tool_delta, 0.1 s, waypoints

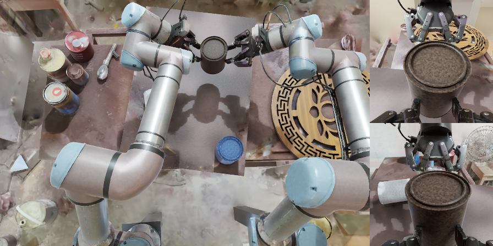R 203 901 496, -74 67 4, 5 0 100, 51. L 90 906 501, 74 67 -4, -5 -1 -100, 50. Camera 1171, 4 97 24, 100 -4 0

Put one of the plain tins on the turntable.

R492525521501500499499 L484476510501500500499
